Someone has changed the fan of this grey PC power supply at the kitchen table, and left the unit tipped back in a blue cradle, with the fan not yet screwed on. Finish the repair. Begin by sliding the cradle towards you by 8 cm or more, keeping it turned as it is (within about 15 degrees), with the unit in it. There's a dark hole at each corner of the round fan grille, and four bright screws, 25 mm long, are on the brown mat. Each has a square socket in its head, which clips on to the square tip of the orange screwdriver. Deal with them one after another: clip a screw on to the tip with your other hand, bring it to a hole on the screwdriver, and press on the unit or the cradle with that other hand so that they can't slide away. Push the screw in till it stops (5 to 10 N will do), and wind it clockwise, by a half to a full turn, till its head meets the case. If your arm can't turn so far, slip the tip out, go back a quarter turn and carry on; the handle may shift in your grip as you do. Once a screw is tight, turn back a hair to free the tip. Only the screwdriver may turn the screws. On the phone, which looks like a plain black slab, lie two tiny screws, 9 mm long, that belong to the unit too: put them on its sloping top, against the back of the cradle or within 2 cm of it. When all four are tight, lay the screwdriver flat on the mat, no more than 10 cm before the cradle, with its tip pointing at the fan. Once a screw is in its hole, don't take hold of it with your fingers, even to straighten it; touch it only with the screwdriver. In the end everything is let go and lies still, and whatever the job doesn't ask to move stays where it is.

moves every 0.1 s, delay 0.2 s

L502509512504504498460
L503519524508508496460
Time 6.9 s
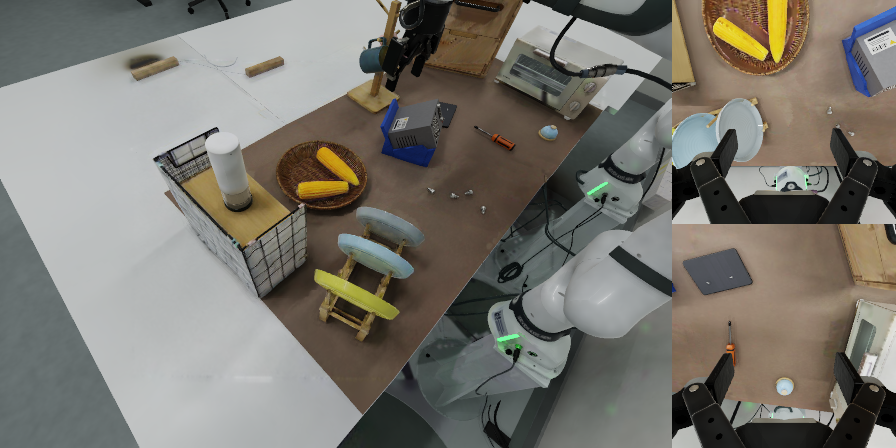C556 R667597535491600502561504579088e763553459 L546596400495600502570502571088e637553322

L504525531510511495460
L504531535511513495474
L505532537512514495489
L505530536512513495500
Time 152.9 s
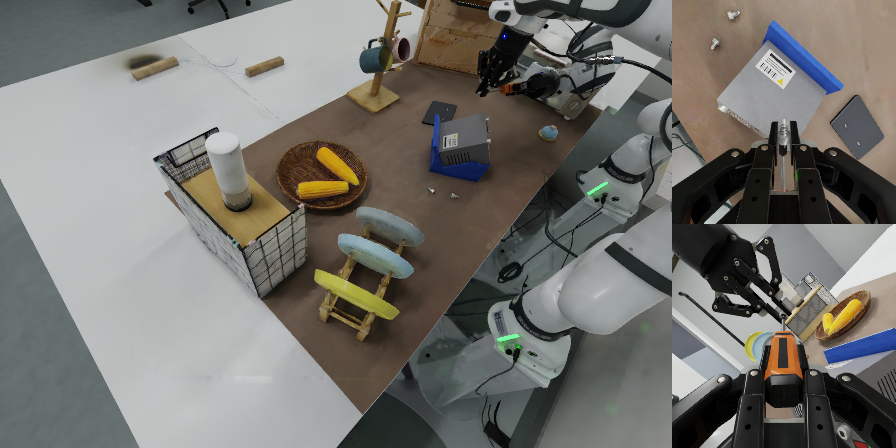C556 R644627460410488457462572558025e767552428 L618625447491599496455500589014e646554332

L503502501
L504502502
L505502503
L506502503
L506502504
L507503505
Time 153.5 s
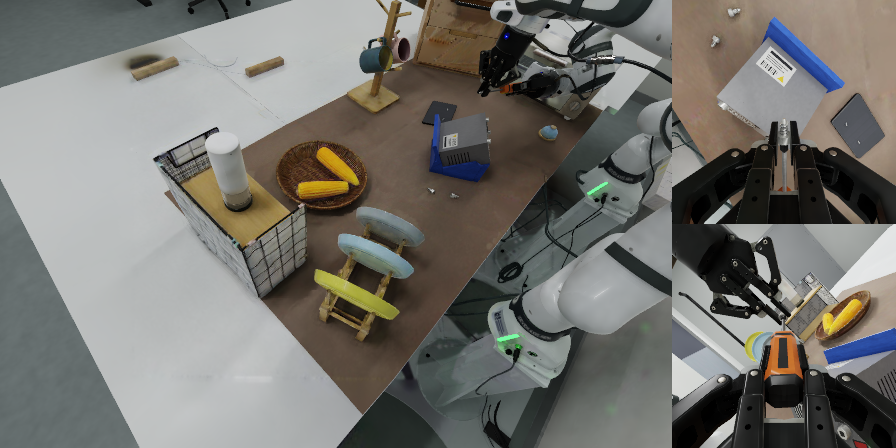C556 R645627460410488457462572558025e767552428 L619625447491599496455500589014e646554332

L508503506
L507503505
L505503505
L503503505
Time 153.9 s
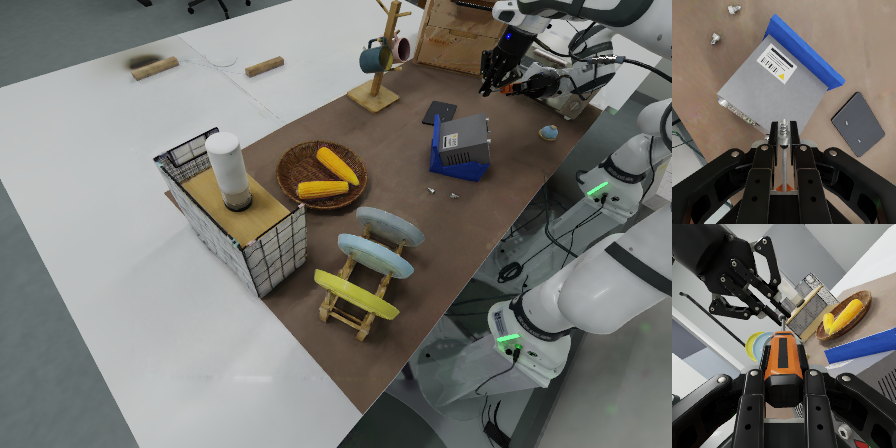C556 R645627460411487457462572558025e767552428 L620625447491599496455500589014e646554332

R499501501 L503503504
R499501501 L503503504
R499501501 L503503504
L503503504
L503503504
R498500501 L503502504
R498499501 L502501504
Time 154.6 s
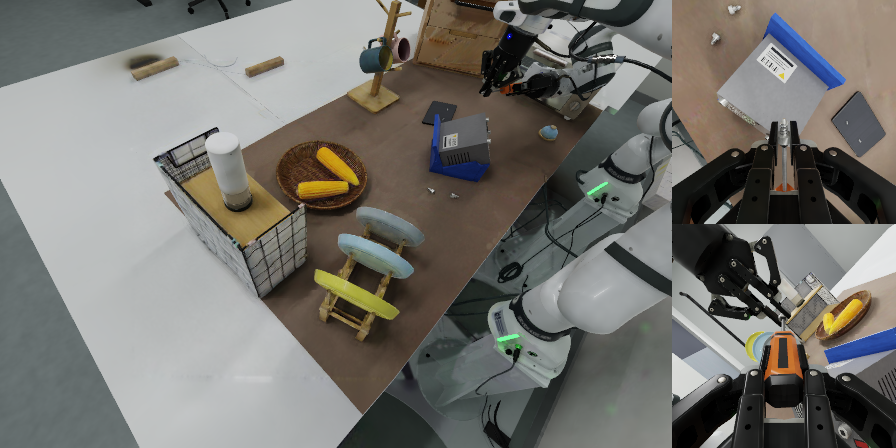C556 R645627460410488457462572558025e767552428 L620626447490599495455500589014e646554332

R498499501 L502500504
R498498500 L502500503
R498498499 L503499502
R498498499 L503499501
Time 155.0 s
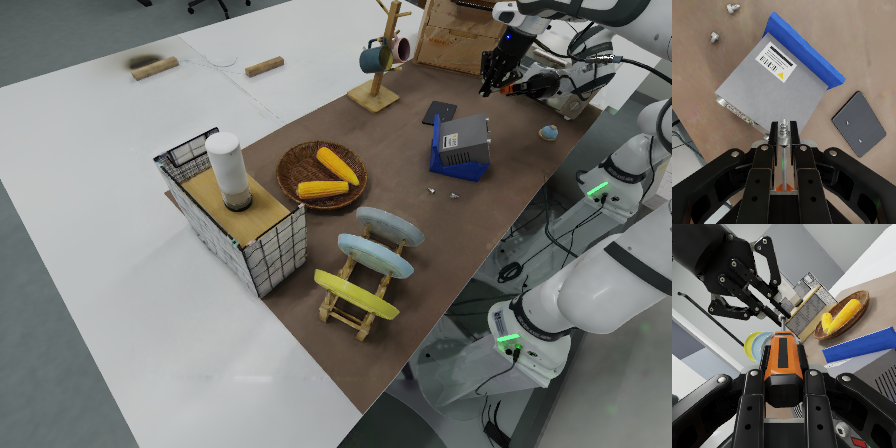C556 R645627460410488458463572559025e767552428 L620626448491599495455500589014e646554333

R498498498 L503499501
R498498498 L503499501
R498498498 L503500501
R498499498 L503500501
R498499498 L503500501
R498499498 L503500501
R498499498 L503500501
R498499498 L503500501500501499522
R498499498 L503501501500501499522
R498500498 L503501501500501499522
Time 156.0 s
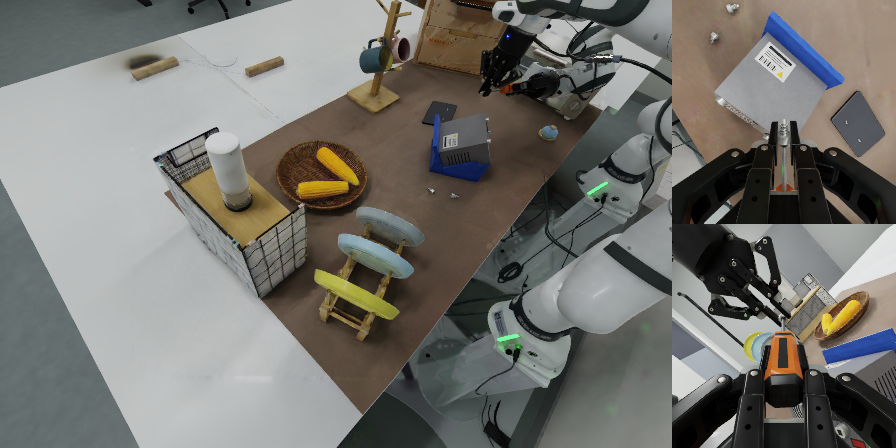C556 R645627460410488458463572559025e767552428 L620626448491599495455500589014e646554333

R500502499 L499501499500500500512
R502505501 L492499497
R503505502 L490499497
R503505502 L491499497
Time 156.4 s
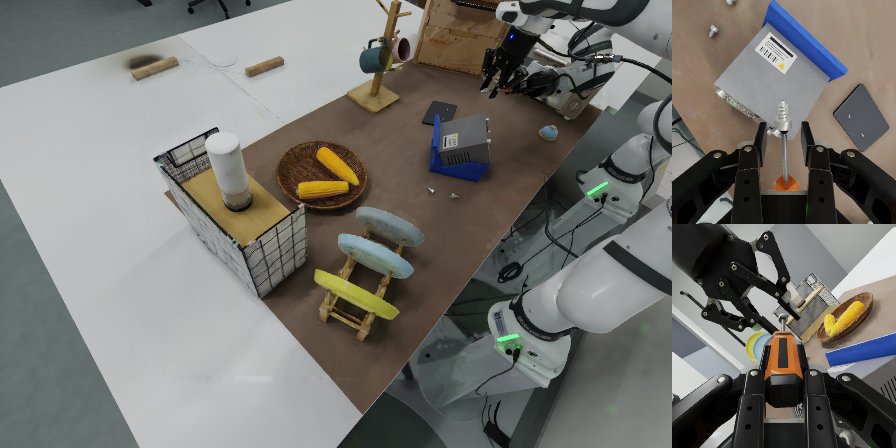C556 R644626459411487457461571559025e767552428 L623626449491600495456500590036e646555333

R503504502 L494499497
R503503501 L497499498
R503502501
R502501501
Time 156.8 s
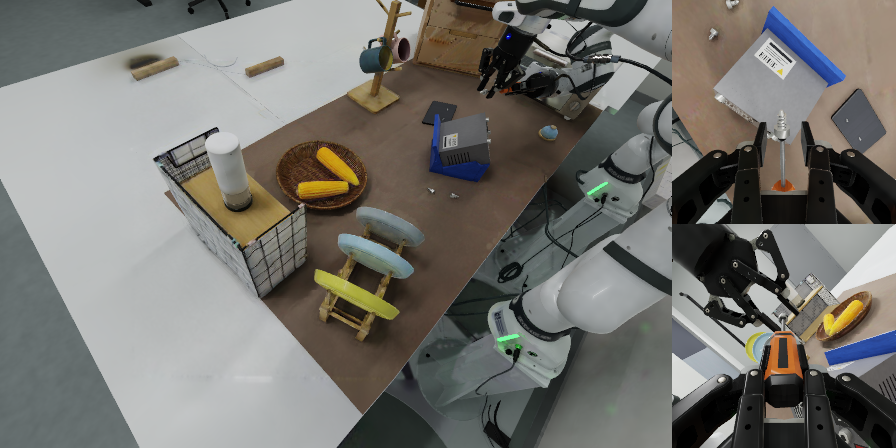C556 R644627460411487457462572558025e767552429 L621626449491600495455500589036e645555333

R507500504 L499490498
R512500507 L498481498
R518500509 L499475498
R522500510 L500472497
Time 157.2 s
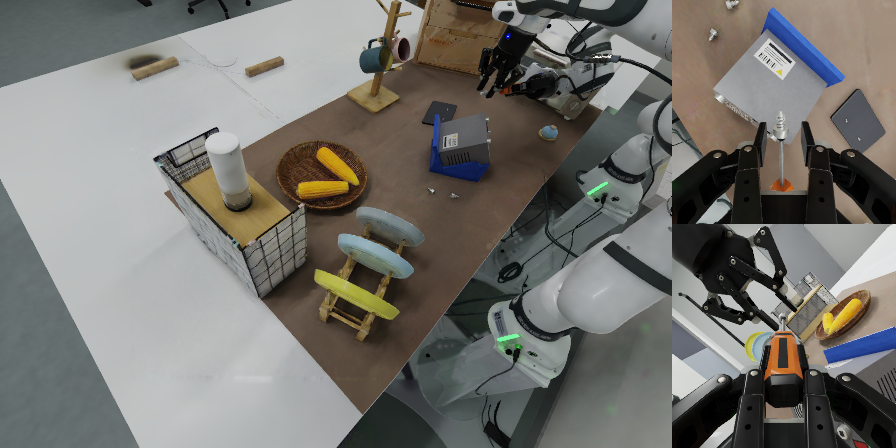C556 R645628460410488458463572558025e767552429 L621625449491600496454500589036e645555333

R519499505520501509490 L496492497499506495500
R514498501539503518490 L492512497500512490500
R510497497553505524490 L491517497500510491500
R507498494559505527490 L492516498500507494500
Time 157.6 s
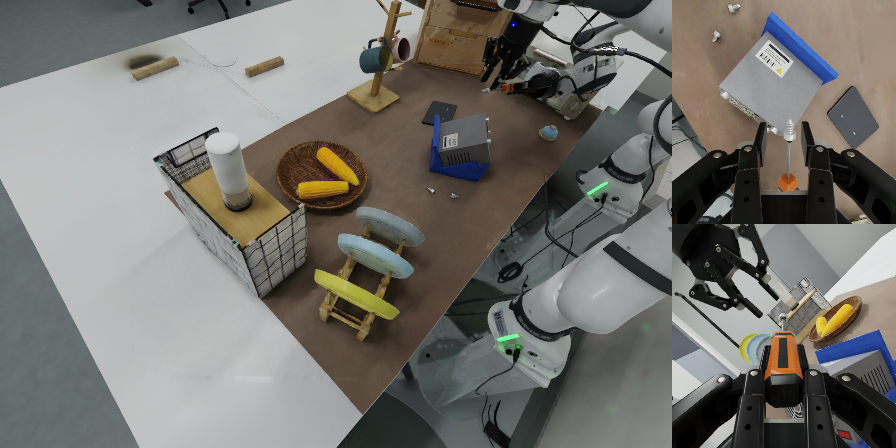C556 R648628464409487460461561569025e767552428 L620620449494600496458501591036e645555333

R512496480544507513490e516518436 L492522500501508493500
R516493468528510500490e546535399 L493528502502511490500
R517492466515509494490 L492528501502511491500
R522486457512510490490 L488532501502512489500
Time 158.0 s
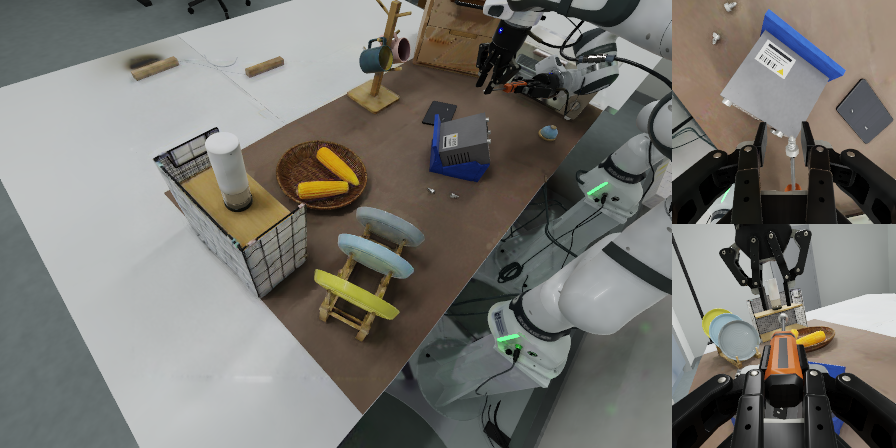C556 R650629461407491464463518591025e772556417 L618625448504600496467505594036e642555334

R526480457508512487490 L487534501502513488500
R524479466505511489490 L490529502502511490500
R527475463504513489490e606570443 L490532502502512489464
R529476464503515489490e605568468 L491535502503513488464
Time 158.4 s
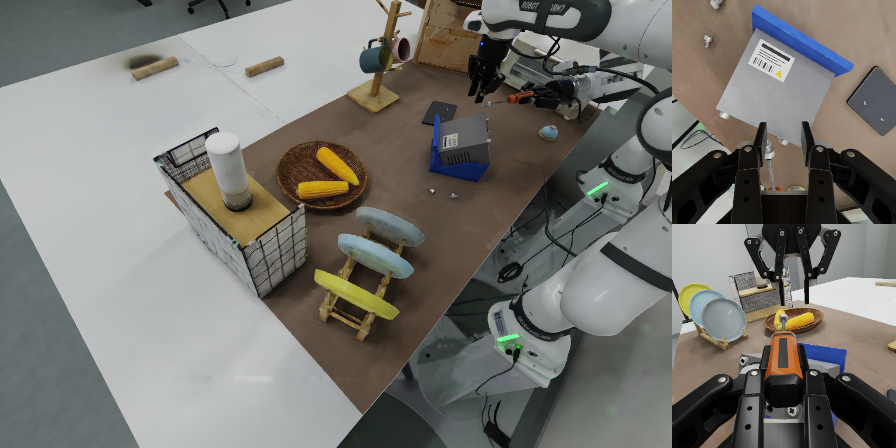C556 R653629449404508474475514596025e792567397 L614633448515599495478508597035e638557336

R524479472501512492490 L493529502503511490467
R524484471500513491490 L496534501503512489482
R524493474500516489490 L501538500503513488500
R524507477501518485490 L509544499503514487500
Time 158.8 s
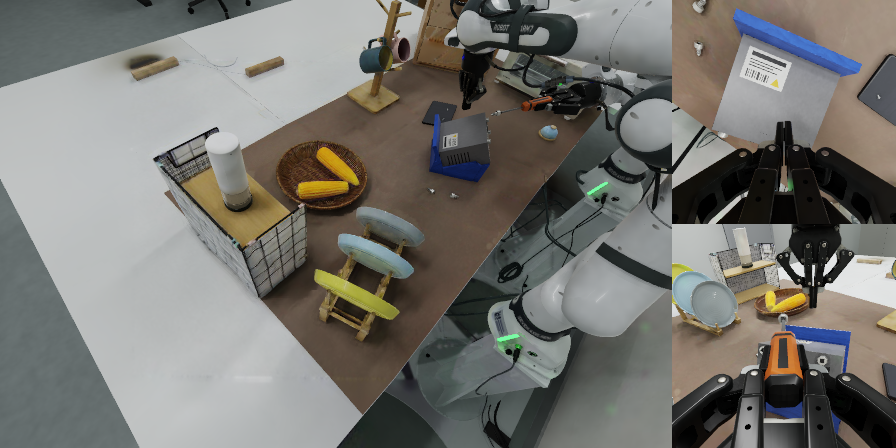C556 R659626441403519485487513598025e813579390 L612640448524597494489509599000e634558339

R523514475502518484490 L515548498503515486500
R515509482501513489490 L513538498502511490500
R513518488500512488490e499479520 L510526499502507494500
R512526495500513487490e486470519 L507515500502503498500
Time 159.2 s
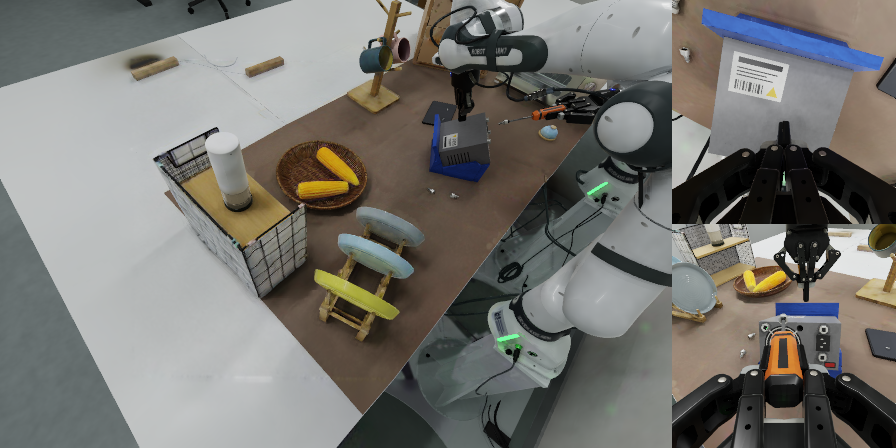C556 R667630434406533503507511599025e825584394 L615652447536593490503509600000e630561342

R510529496500512487490 L505508500
R508529494499511487490 L506508500
R505526493499509489490 L505509499
R504522493499509490490 L505509498
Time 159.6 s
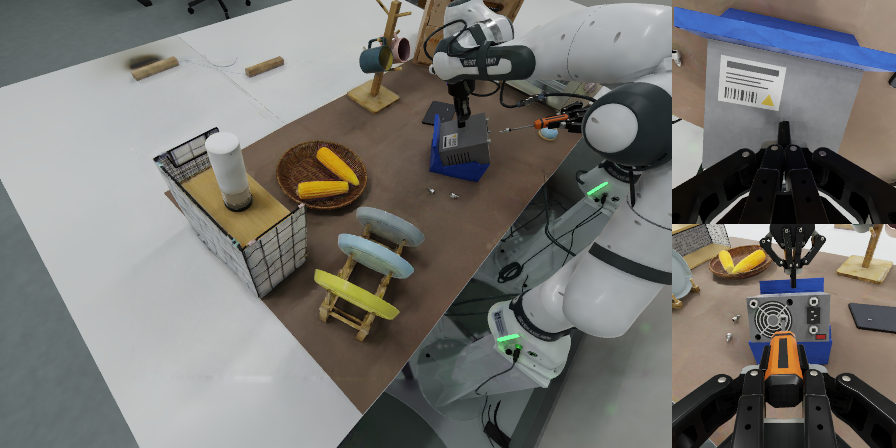C556 R672639434411543515521508598025e824579398 L616654447538592490506509599000e629562343

R502514494499506493490 L505508498
R498509496499505495490 L506509497
R495505498499504497490 L508510496501502499500
R492503500499503498490 L507509496
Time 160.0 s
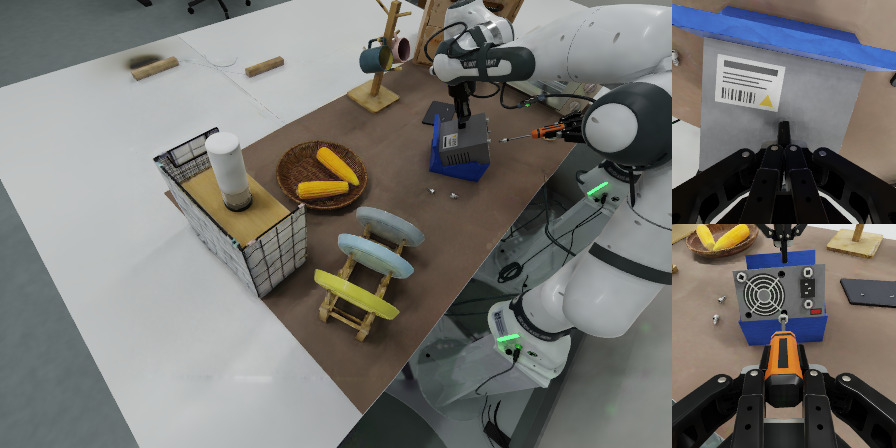C556 R673644433415549519525506596025e820575399 L617655447538592490506509599000e629562343

R490501501499503499490 L506508497
R489500501 L504506498
R488500500 L504506499
R487500499 L503505499
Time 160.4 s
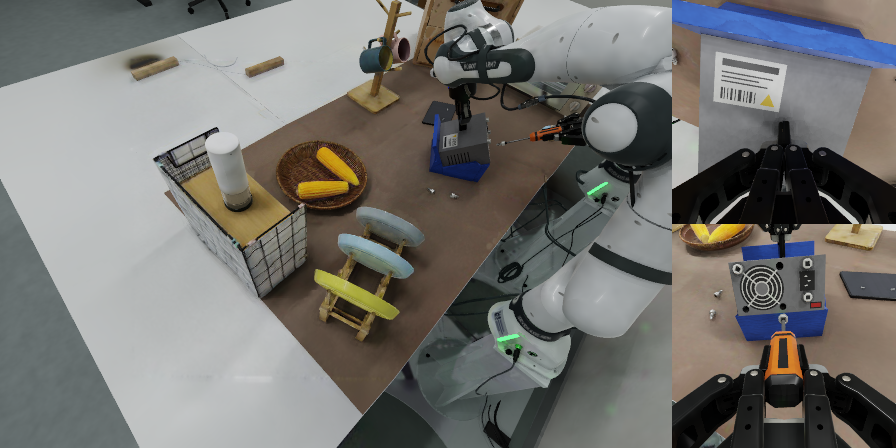C556 R672646433416551521527506596025e817573399 L618656446539592489507509599000e629562343

R487500499 L503505499
R488499499 L503505499
R490498498 L503505498
R492497497 L503505497
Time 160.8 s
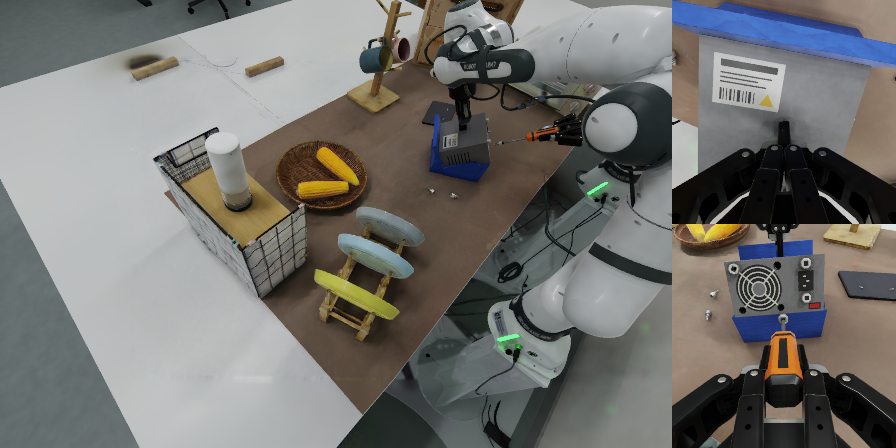C556 R671647434417551521528505596025e815574397 L618656447539592490507508599000e629562343

R493497497 L503505497
R493497497 L503505497
R494497497 L503505497
R494497498 L503505497
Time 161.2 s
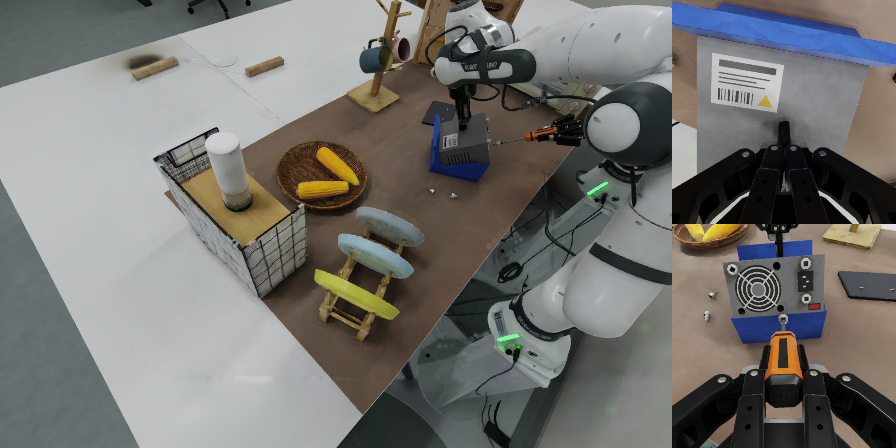C556 R670647434417551521528506596025e814574396 L618656447538592491507507599000e629562343

R496498498 L503505497
R498499499 L503505497
L503505497
L503505497
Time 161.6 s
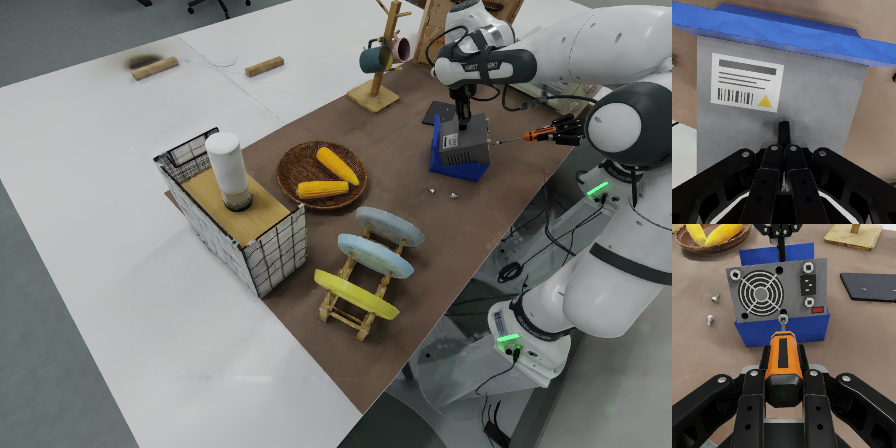C556 R669646433416551521529507596025e813574395 L618656447538592491507507599000e629561343

L503505497
L503505497
R500500500 L505505497
L506506496
R499500500 L507506496498501499500
R499499501 L508506496498501498500
L508506496498502498500
R498499501 L508506496498501498500
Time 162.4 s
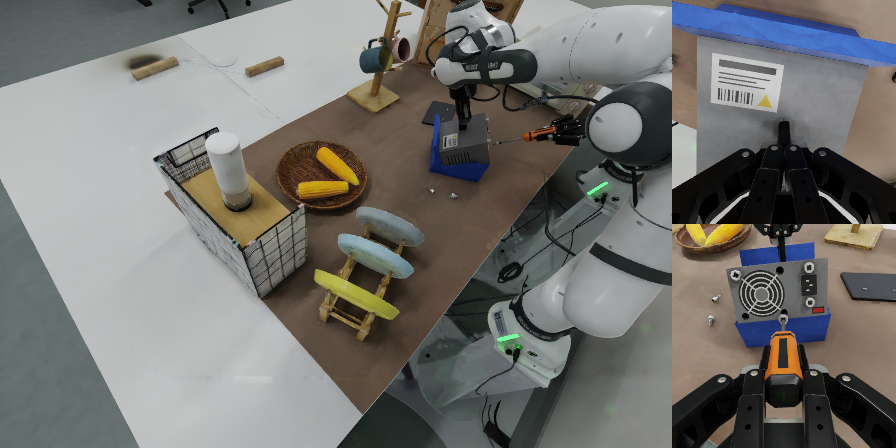C556 R669647433417551521529507596025e813574395 L618656447538592491507507599000e629561343

R498499501 L508506496498501498500
R497499501 L508506496497501498500
R497499501 L508506496497501498500
R497499501 L508506496497501498500
R497499501 L508506496497501498500
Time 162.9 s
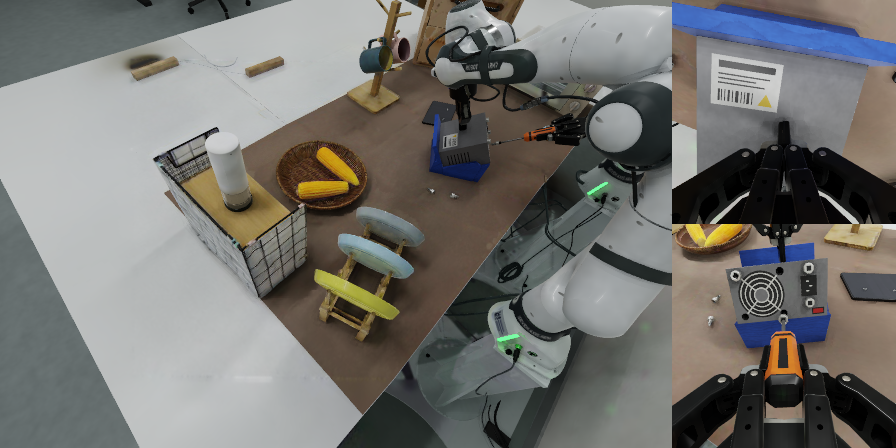C556 R669646433416551521529507595025e813574395 L618656447538592491508507599000e629561343

R497500500 L508506496497501498500
R498500500 L508506496497501498500
R498500500 L508506496497501498500
L508506496497501498500
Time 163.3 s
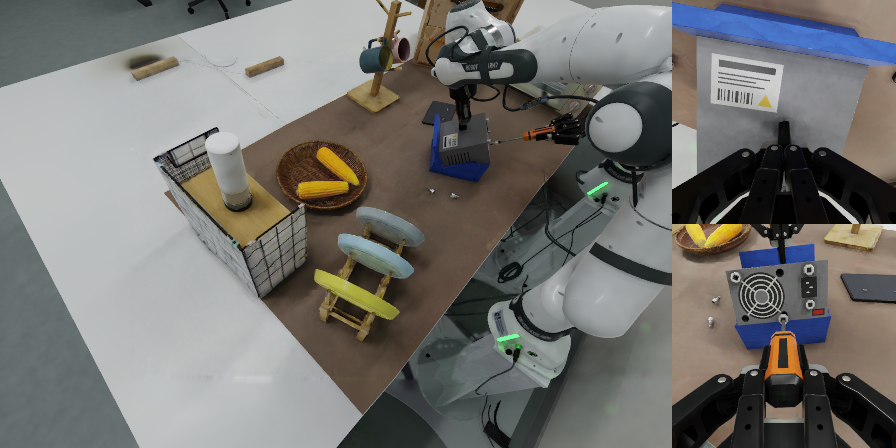C556 R668646433417551521529507596025e812573395 L618656447538592491508507599000e629561343

L508506496497501498500
L508506496497501498500
L508506496497501498500
L508506496497501498500
L508506496497501498500
L508506496497501498500
L508506496497501498500
L508506496497501498500
L508506496497501498500
L508506496497501498500
L508506496497501498500
L508506496497501498500
L508506496497501498500
L508506496497501498500
R499500501 L508506496497501498500
L508506496497501498500
R498500501 L508506496497501498500
R498501501 L508506496497501498500
R498501500 L508506496497501498500
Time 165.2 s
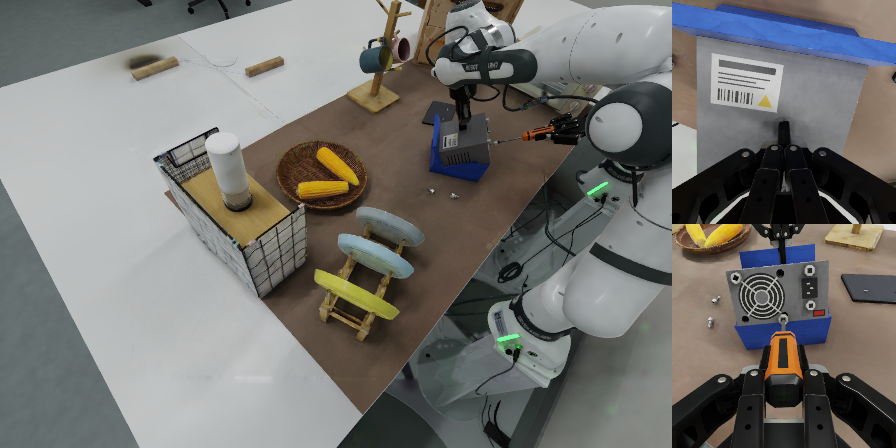C556 R667646434417551521529507596025e811573395 L618656447538592491508507599000e629561343

R498501500 L508506496497501498500
R498500500 L508506496497501498500
R498500500 L508506496497501498500
L508506496497501498500
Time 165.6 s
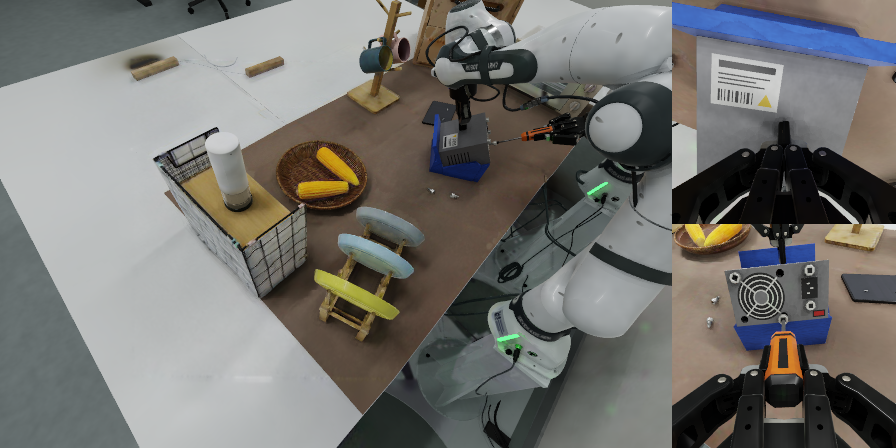C556 R667647434417551521528507596025e811574394 L618656447538592491508507599000e629561343

L508506496497501498500
L508506496497501498500
L508506496497501498500
L508506496497501498500
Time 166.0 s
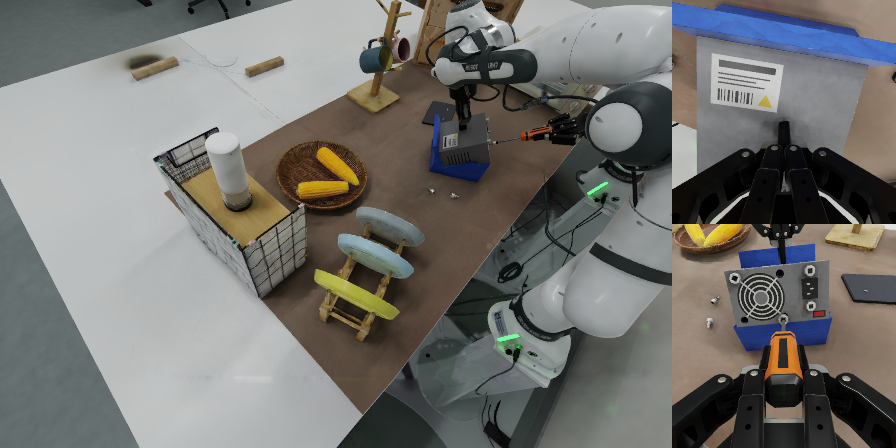C556 R666647434417551521528507596025e810574393 L618656447538592491508507599000e629561343

L508506496497501498500
L508506496497501498500
L508506496497501498500
L508506496497501498500
L508506496497501498500
L508506496497501498500
L508506496497501498500
L508506496497501498500
R499501501501500501490 L508506496497501498500
R498503501500500502490 L508506496497501498500
R497504501500500503490 L508506496497501498500
R497504501500499504490 L508506496497501498500
R498503501500499502490 L508506496497501498500
R499502500500499500490 L508506496497501498500
R500501499499499498490 L508506496497501498500
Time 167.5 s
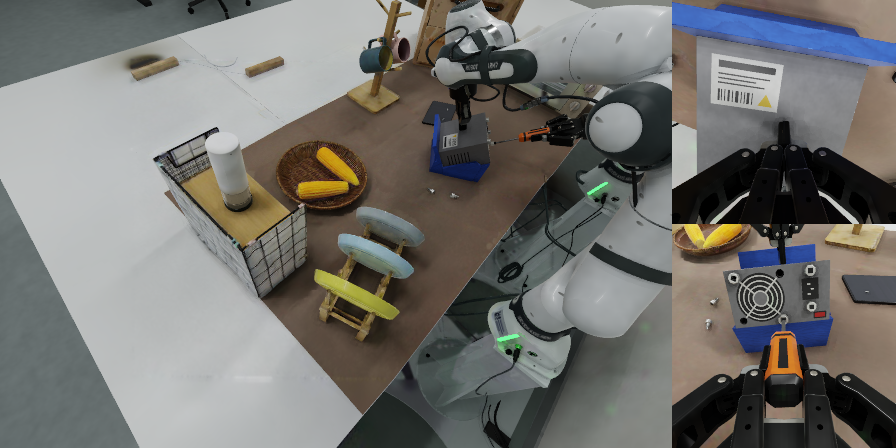C556 R665648434416550521528507596025e810576391 L618656447538592491508507599000e629561343

R500502499498499497490 L508506496497501498500
R500502499498499496490 L508506496497501498500
R500502499497499495490 L508506496497501498500
R501503499497499495490 L508506496497501498500
R501503499497499495490 L508506496497501498500
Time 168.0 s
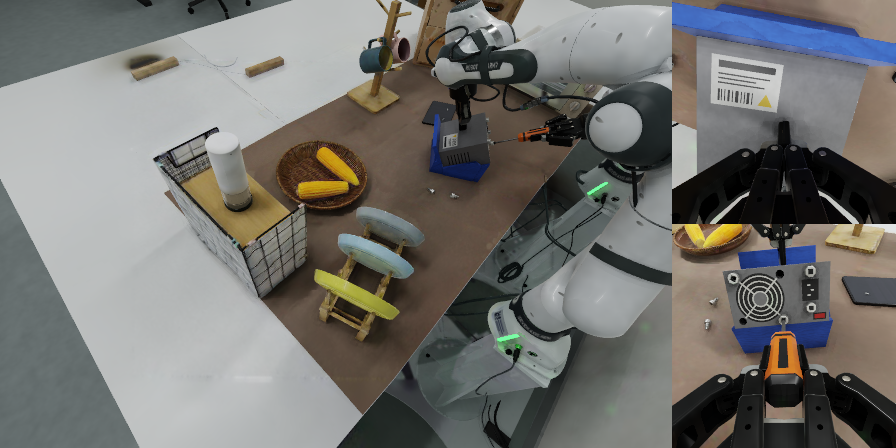C556 R665648434416550521528506596025e810576391 L618656447538592491508507599000e629561343

R501504499498500497490 L508506496497501498500
R501504498 L508506496497501498500
R500505498 L508506496497501498500
R500506498498499499490e496496503 L508506496497501498500
